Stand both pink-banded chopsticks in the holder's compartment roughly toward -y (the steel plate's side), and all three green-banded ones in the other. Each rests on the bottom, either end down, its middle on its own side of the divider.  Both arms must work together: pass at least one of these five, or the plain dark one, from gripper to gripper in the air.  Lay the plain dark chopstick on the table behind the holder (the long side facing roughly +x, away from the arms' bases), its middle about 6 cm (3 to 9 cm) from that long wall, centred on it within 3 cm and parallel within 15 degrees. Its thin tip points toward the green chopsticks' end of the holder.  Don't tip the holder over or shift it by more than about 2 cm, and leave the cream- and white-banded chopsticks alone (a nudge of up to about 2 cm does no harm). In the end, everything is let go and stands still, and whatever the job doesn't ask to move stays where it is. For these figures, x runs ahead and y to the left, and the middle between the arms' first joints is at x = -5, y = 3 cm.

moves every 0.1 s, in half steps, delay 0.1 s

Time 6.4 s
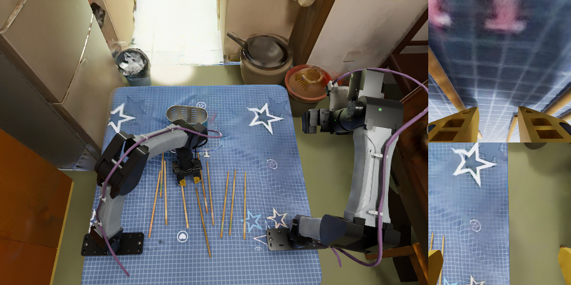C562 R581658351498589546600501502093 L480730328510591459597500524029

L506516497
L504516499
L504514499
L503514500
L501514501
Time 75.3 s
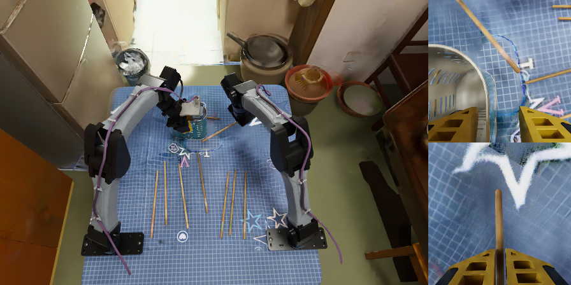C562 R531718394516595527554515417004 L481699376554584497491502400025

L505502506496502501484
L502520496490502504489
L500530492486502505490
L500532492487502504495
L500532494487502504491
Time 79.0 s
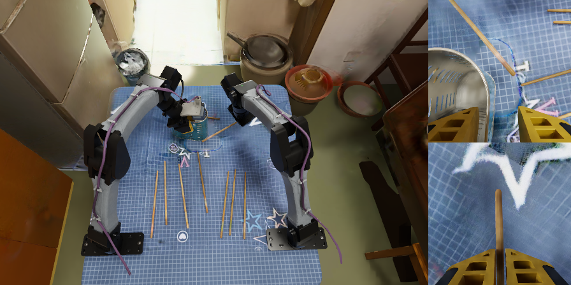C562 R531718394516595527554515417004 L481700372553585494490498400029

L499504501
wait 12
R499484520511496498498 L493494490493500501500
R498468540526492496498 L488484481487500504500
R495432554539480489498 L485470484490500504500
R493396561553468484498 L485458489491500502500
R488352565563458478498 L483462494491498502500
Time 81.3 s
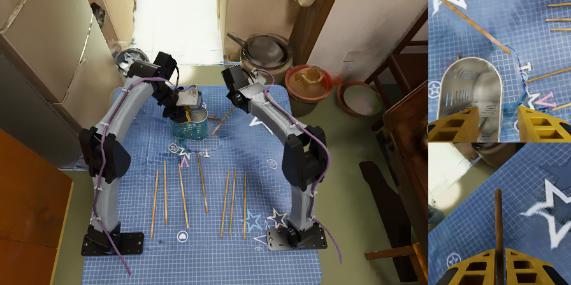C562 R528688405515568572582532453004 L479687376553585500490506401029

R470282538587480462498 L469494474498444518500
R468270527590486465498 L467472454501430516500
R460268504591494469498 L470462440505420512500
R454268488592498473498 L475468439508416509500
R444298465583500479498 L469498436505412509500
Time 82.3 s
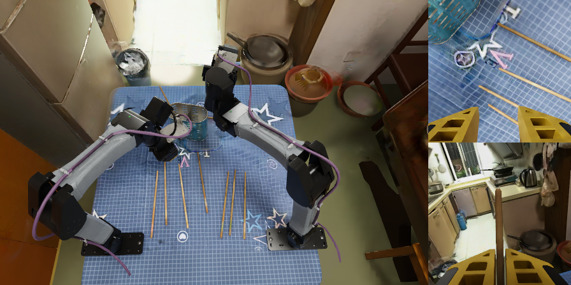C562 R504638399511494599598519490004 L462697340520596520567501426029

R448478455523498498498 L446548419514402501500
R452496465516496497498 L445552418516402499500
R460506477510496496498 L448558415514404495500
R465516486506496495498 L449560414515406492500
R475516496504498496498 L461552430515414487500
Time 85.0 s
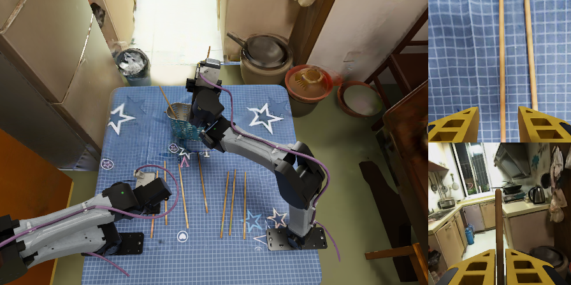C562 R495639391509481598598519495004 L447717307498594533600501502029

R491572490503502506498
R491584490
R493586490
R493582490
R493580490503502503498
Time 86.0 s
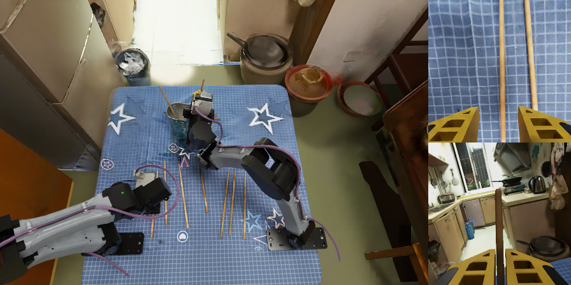C562 R490671388508482598598518495004 L447717307498594533600501502029

R498554491497500497498
R500548494496502496498
R499536496
R500532497
R502524496
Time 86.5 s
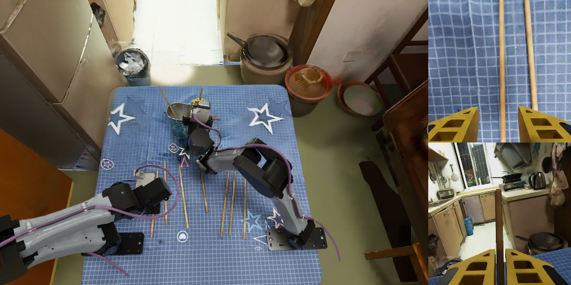C562 R489678387508484598598517495004 L447717307498594533600501502029

R503518497
R503512497499500496518
R503514497499500496518
R503514497499500496513
R503514497
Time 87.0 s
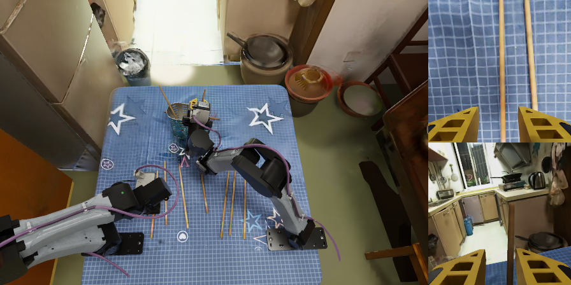C562 R489679387508483598598517495020 L447717307498595533600501502029

R501512499
R500510500
R499506499
hold
hold
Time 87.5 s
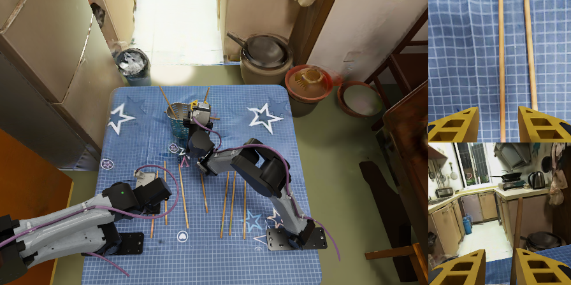C562 R489680387508484598599515494020 L447717307498595532600501502029

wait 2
L515506511505500493500
L529512520509500486500
L526530520508500488500
L515550513503498494500
L500560506
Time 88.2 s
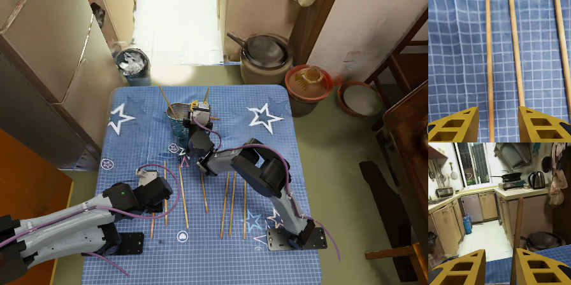C562 R489680387508484598599515495020 L451719309504593536600495501029

L496560504497498506500
L496552504
L494548503498498504500
L490544501497498506500
L487540498497498506500
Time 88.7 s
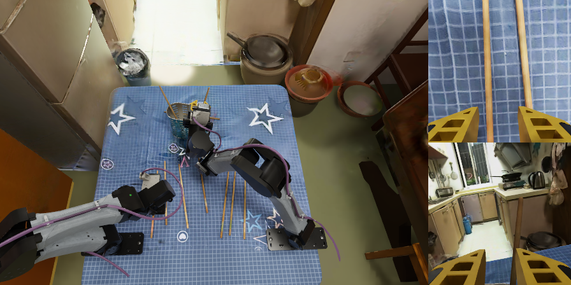C562 R489680387508484598599515495020 L450727309502594535600498501029

L486532496497498506500
L485528495495498507500
L486522496497498506500
L486520496497498506500
L487518495497498506500
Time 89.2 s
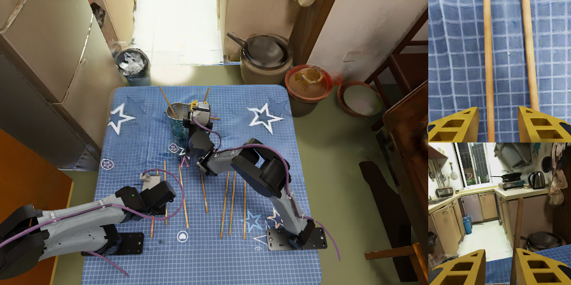C562 R489680387508484598599515495020 L450729309501594534600498501029

L487518495497498506500
L486518494497498506500
L487516495497498506500
L492510497
L497504500
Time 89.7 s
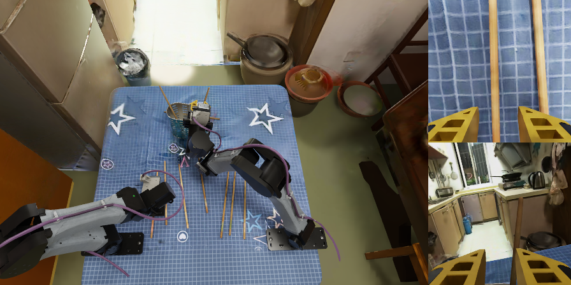C562 R489680387508484598599515495020 L449731309499594533600500502029

L497504500
L497504500
L496500498
L494498497
L494498497
L494498497
L494498497499498501470
L494498497499498501470
L494498497499498501489
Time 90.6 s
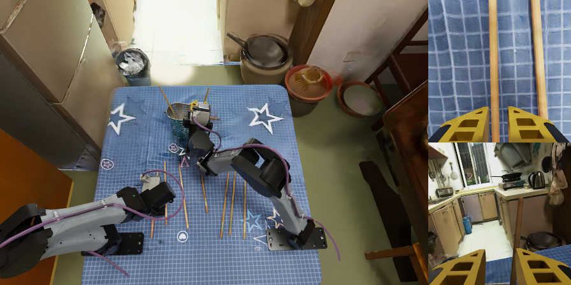C562 R489680387508484598599515495020 L449731309499594533600500502005

L496498498
L497498500
L497496500
L482488486494500508496
L467478476489500515496
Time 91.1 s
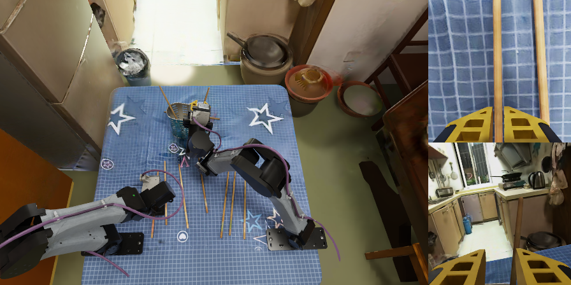C562 R489680387508484598599515495020 L448731309498594533600501503005

L480450481494500511496
L500424492500500500496
L520422504506500492496
L522436507508500490496
L511466501
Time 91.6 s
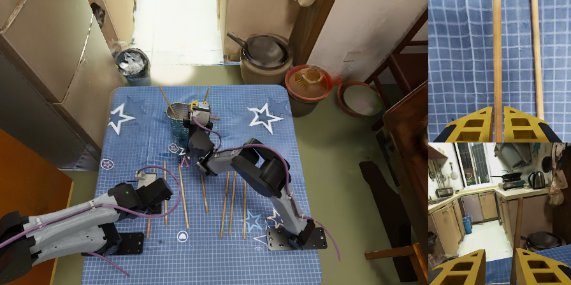C562 R489680387508484598599515495020 L448720308498595533600501503005

L506482497
L504488499
L508486500
L510486502
L511486503
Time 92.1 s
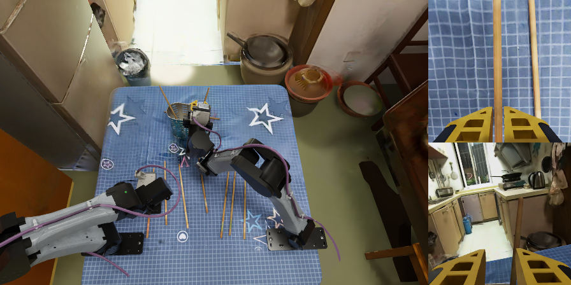C562 R489680387508484598599515495020 L447720307497595531600502503005

L510488505
L507490505
L503496503
L500498503
hold
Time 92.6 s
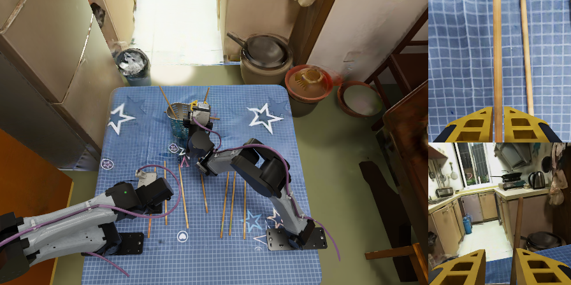C562 R489680387508484598599515495020 L449718308499595533600500503005

hold
hold
hold
hold
R492512497490494492500
R483522494484486485500
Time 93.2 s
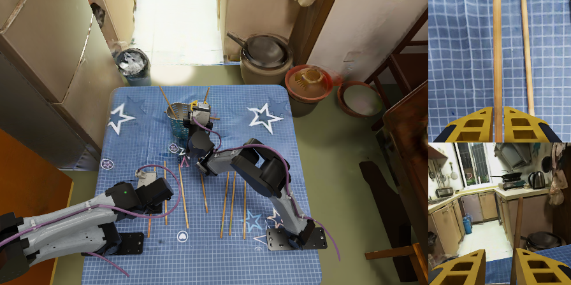C562 R489681387508484598599515495020 L449718308498594533600501503005

R480522481473472482500
R479504468467460487500
R485474457462454497500
R488464451459450505500
R493466450453448510500
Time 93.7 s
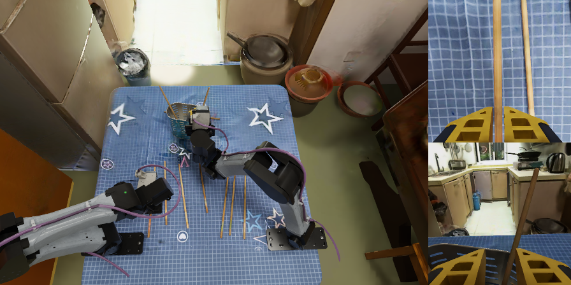C562 R487684381487504599599506513020 L449718308498594533600501503005

R497474449448448512500
R503480449441448513500 L515490513503504492496
R512482451437448511500 L530480527509508483496
R518476446433448512507 L558454552520518468496
R516456440431448516507 L583430576530528456496
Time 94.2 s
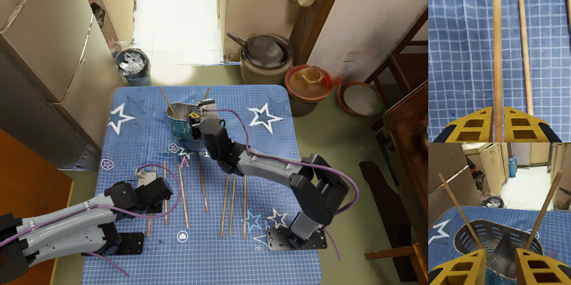C562 R487680373456533584590520539023 L450716310502593536600498501005

R514428436431448522507 L600404596541540447496
R516410431432448526500 L609388606548548446496
R523404433435450527505 L609376609555554447496
R526404433438452527500 L612368609561558448496
R527406446449460524505 L609362606568562450496
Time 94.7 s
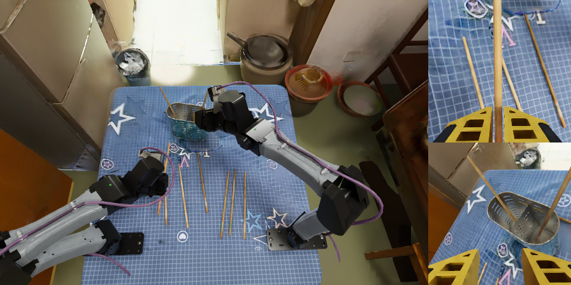C562 R490668367432553551573548549033 L462701327533578553594474479005

R523410457459466523500 L608354604572562451496
R517428474472478517500 L601360600572560457496
R512450486481486512500 L596364597571558460496
R508472490487492506500 L579382585564550466496
R507478493493496507500 L566396573557542473496
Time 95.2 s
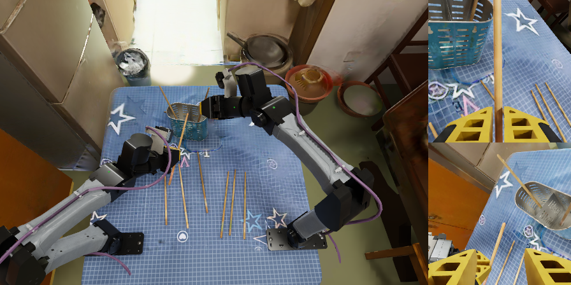C562 R493658363421553532562562548036 L474686345561552560579467448005

R509472498497498506500 L550416552546532480496
R507468502501500507500 L538432539538526485496
R508468503503502506500 L527446524529520487496
R508468506503502506500 L522454518525516488496
R507470505503502506500 L521458514520512490496
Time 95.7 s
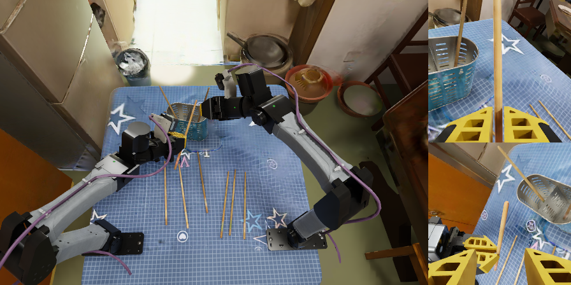C562 R493658363421553530561564547036 L477681350569542559572470437005

R506476503 L518460514519512491496
R503488497 L518462514518510490496
R502496496 L518464514518510490496
R500496497 L515468511516508491496
R501496499 L511470509513506494496
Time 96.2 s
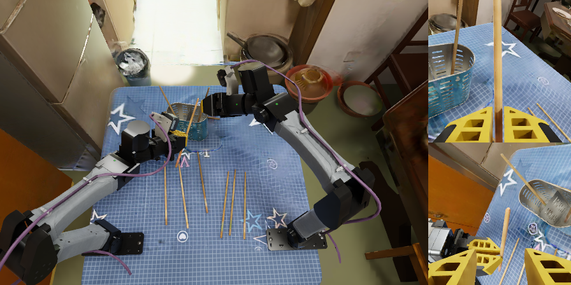C562 R494655363420551531560565547036 L479679351571538559569471434005

R501494499 L507476507510504493496
R501496499 L503482506507502496496
R501496499 L500496503
R501496499
R501496499 L499506499
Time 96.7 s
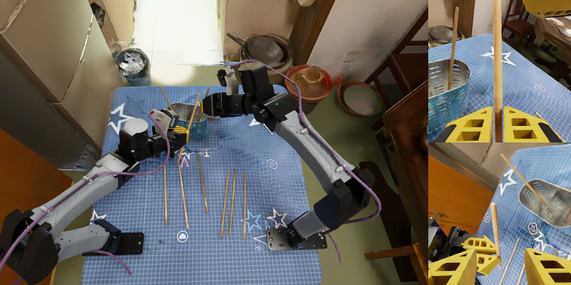C562 R494655363420551531560565547036 L480675352574533559567473431005

R501496499 L499508499
R501496499 L499508499
R501496499 L499508499
R501496499 L499508499
R501496499 L499506499
R501496499 L499506499
L499506499
L499506499
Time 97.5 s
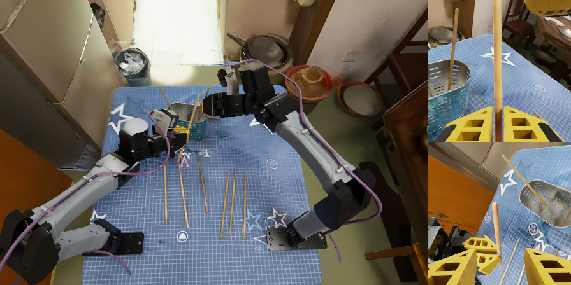C562 R494655363420551531560565548036 L480675352574533559567473431005

L499506499
L499506499
L499506499
L499506499
R493502507503500500500 L499506499
R485502513506502500500 L499506499
R469512520 L499506499
R453520526 L499506499
R443532530 L499506499
R436544531502502496500 L499504499
R443544533
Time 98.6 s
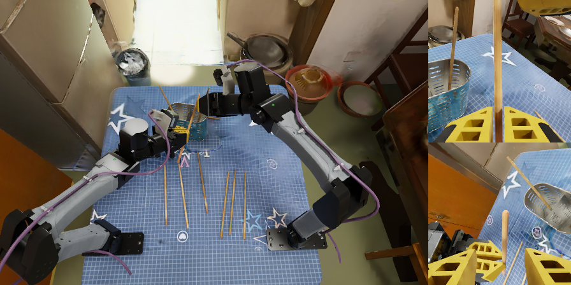C562 R489657364419550530558565549036 L480675352574533559567473431005

R452536530502502496500
R462524526
R469516523
R475514520504502499489
R476514519504502499489
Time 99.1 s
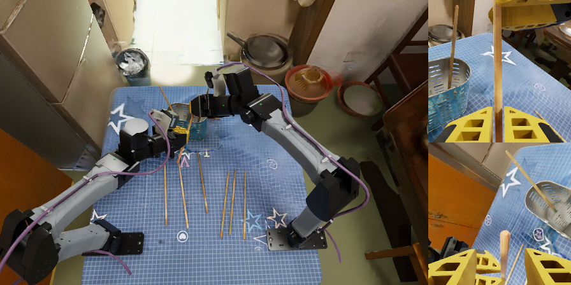C562 R485660366419551530559565548028 L480676352574533559567473431005

R478516517503502497493
R478516517
R478518517
R484518515
R492512510501502499476
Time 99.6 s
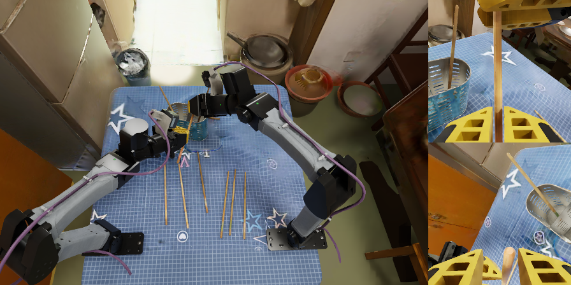C562 R482662367420552530560564549025 L480676352574533559567473431005

R497500506501502501476
R499496501501502501492
hold
hold
hold
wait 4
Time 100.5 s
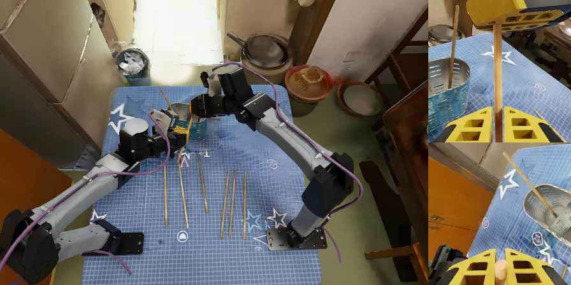C562 R482662368420552531560564548003 L480676352574533559567473431005

L501502499500500500529
L501502499500500500529
L500500500500500500521
R506508495 L501496501
R507512493496498496498 L501494501
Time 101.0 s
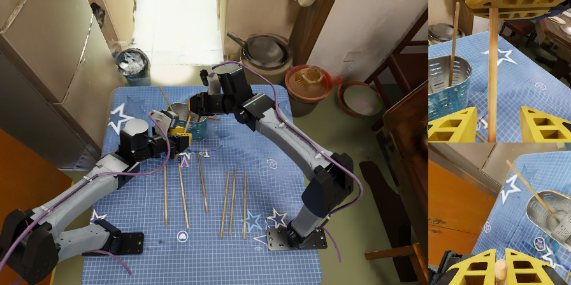C562 R481660369420549533559564549003 L480677352573534559568473432033

R507512493496498496498 L501494501
R507512493496498496498 L494506487489502502500
R507512493 L486520472477506505500
R506512495 L454516464467498511500
R506510495 L424498461463488512500
R506506497 L388480469466472520500
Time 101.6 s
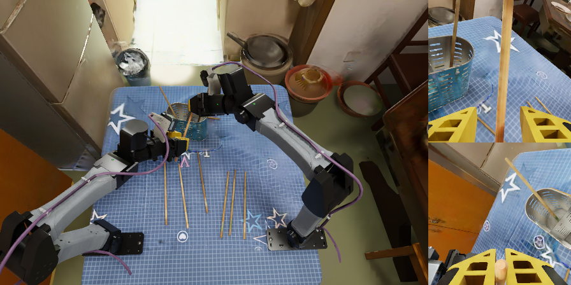C562 R482661368420551532560564548003 L473682349569546556572468438033

R504504499 L370478475470462527500
R511502506500504494498 L354500479470454538500
R519500512501508489498 L344524480469452549500
R529468538511514488498 L342534478470452554500
R538432566523518490498 L342530478473454557500
